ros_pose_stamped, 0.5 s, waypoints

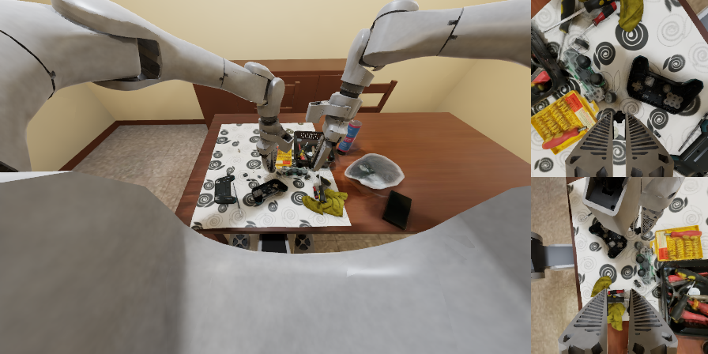R 175 -162 145, -16 17 -97, 97 -14 -18, 45. L 247 10 43, -1 -3 -100, -79 62 -1, 23. Base. Head 0 51. Camera -237 25 560, 64 1 -77, 0 -100 -1
right_pose: {position: {x: 0.1752, y: -0.1617, z: 0.1447}, orientation: {x: -0.755, y: -0.645, z: 0.005, w: 0.118}}
right_gripper: {position: 0.0446}
left_pose: {position: {x: 0.2467, y: 0.0100, z: 0.0433}, orientation: {x: 0.438, y: -0.899, z: 0.011, w: 0.009}}
left_gripper: {position: 0.0234}
base: {forward: 0.0000, left: 0.0000, turn_left: 0.000}
head: {pan: 0.000, tilt: 0.883}

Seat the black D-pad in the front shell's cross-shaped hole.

right_pose: {position: {x: 0.1652, y: -0.1203, z: 0.1768}, orientation: {x: -0.811, y: -0.471, z: 0.003, w: 0.349}}
right_gripper: {position: 0.0360}
left_pose: {position: {x: 0.1976, y: 0.0305, z: 0.1258}, orientation: {x: 0.533, y: -0.815, z: 0.174, w: 0.145}}
left_gripper: {position: 0.0182}
head: {pan: 0.000, tilt: 0.881}
